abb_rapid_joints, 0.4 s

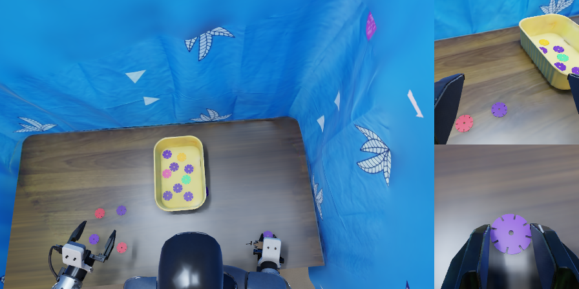R joints 33 -41 33 -29 30 -8 -36, 124 -192 9, 79 -13 -60, -16 -99 0, 30. L joints 12 17 78 -41 -22 49 -82, 155 285 180, 91 -32 -27, -33 -94 2, 82. Camera 75 -44 1091, 32 0 -95, -4 -100 -1
T_ROB_R: MoveAbsJ [33.2,-41.0,32.8,-28.9,29.9,-8.3,-36.3], vmax, fine, tool0;
T_ROB_R: g_MoveTo 29.8;
T_ROB_L: MoveAbsJ [11.8,17.4,77.9,-40.9,-21.9,48.6,-82.0], vmax, fine, tool0;
T_ROB_L: g_MoveTo 81.8;

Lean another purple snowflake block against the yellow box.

T_ROB_R: MoveAbsJ [27.8,-38.1,28.0,-39.2,32.8,2.0,-50.0], vmax, fine, tool0;
T_ROB_R: g_MoveTo 25.9;
